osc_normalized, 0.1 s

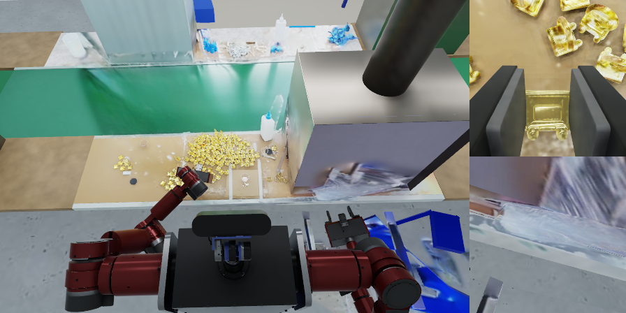R 285 -445 113, 92 -2 -38, 10 -95 29, 78. L 502 165 63, 41 -10 -91, -25 -97 0, 20. Camera -142 -11 1255, 54 0 -84, -2 -100 -2

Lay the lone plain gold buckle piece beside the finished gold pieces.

[0.000, 0.000, 0.000, 0.000, 0.000, 0.000, -1.00, -0.059, -0.124, -0.020, 0.000, 0.000, 0.000, 0.60]
